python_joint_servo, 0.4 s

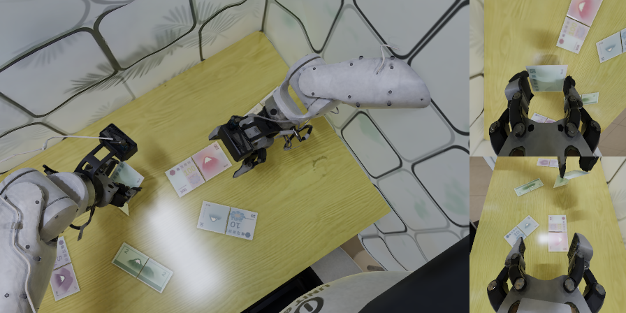R joints -14 -41 -9 -90 -38 -38 3, 393 -46 131, 1 84 -55, 100 -1 0, 89. L joints 26 -47 -19 -83 29 -33 -55, 469 162 112, 13 -38 -91, -95 -33 1, 62. Camera 224 33 912, 20 -12 -97, -53 -85 0
right.servo_j([-0.244, -0.721, -0.165, -1.574, -0.657, -0.658, 0.053])
right.gripper.move(0.089)
left.servo_j([0.446, -0.823, -0.332, -1.457, 0.501, -0.583, -0.959])
left.gripper.move(0.062)

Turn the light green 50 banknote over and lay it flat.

right.servo_j([-0.281, -0.955, -0.161, -1.414, -0.627, -0.593, 0.085])
right.gripper.move(0.088)
left.servo_j([0.688, -0.700, -0.463, -1.434, 0.847, -0.865, -0.089])
left.gripper.move(0.055)
